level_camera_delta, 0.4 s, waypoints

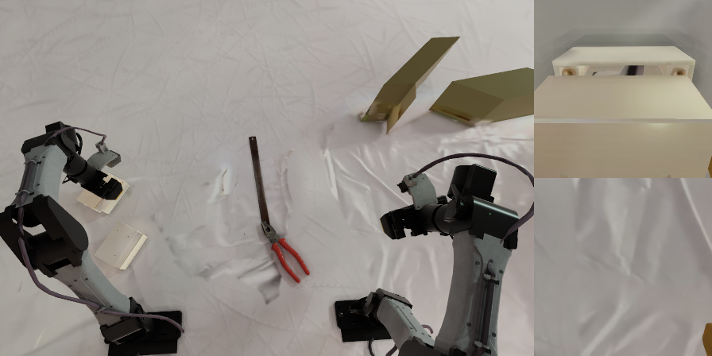R 335 685 192, -11 94 31, 95 1 31, 93. L -507 826 326, 0 100 -1, 89 -1 -46, 93. Camera 886, 0 92 39, 100 0 0

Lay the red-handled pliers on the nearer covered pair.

R500500500500500500501 L508427498501498500501
